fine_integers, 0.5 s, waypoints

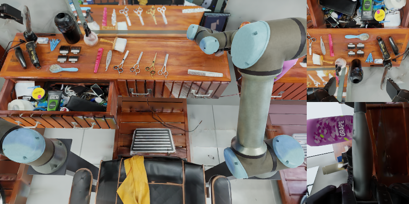R 594 -460 94, 4 -94 -35, 20 35 -91, 35. L 382 521 423, 48 -1 -88, 1 100 0, 88. Camera -162 24 925, 44 -1 -90, 2 -100 2
59393,-46009,9381,2118,24535,-16960,3486,38154,52052,42285,165,26453,-81,8757

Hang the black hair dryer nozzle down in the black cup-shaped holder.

59675,-46400,7330,2012,24639,-16918,0,38155,52051,42287,166,26453,-81,8760
